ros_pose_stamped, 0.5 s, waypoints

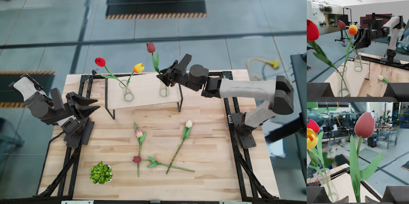R 185 -17 313, 52 85 -6, 85 -52 -9, 30. L 25 260 329, 45 -89 -7, -89 -45 0, 30. Camera -302 -28 1035, 43 5 -90, 1 -100 -5
right_pose: {position: {x: 0.1851, y: -0.0173, z: 0.3127}, orientation: {x: -0.649, y: -0.326, z: -0.583, w: 0.363}}
right_gripper: {position: 0.0300}
left_pose: {position: {x: 0.0254, y: 0.2595, z: 0.3291}, orientation: {x: 0.622, y: -0.384, z: 0.582, w: 0.357}}
left_gripper: {position: 0.0298}

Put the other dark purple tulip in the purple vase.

right_pose: {position: {x: 0.1326, y: -0.0893, z: 0.3320}, orientation: {x: -0.651, y: -0.337, z: -0.577, w: 0.360}}
left_pose: {position: {x: 0.0254, y: 0.2597, z: 0.3301}, orientation: {x: 0.622, y: -0.383, z: 0.582, w: 0.358}}
left_gripper: {position: 0.0295}
